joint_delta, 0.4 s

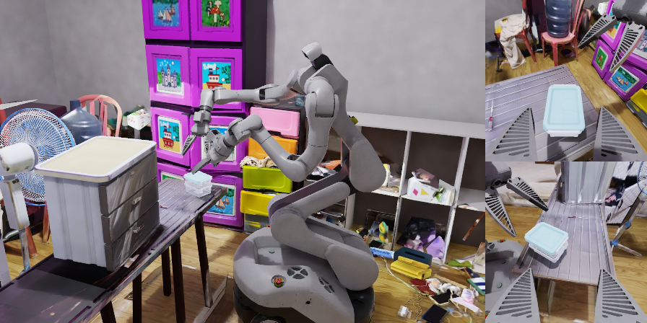R joints -23 -64 -25 -86 20 -17 77, 532 -262 138, 18 64 -74, 97 -26 1, 119. L joints 48 -4 34 -128 70 79 -77, 477 -81 133, 49 -51 -71, -72 -70 0, 119. Base. Camera 326 1825 862, -1 -94 -34, -100 2 0

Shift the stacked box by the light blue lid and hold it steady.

L500494495508493490515500 B501499501
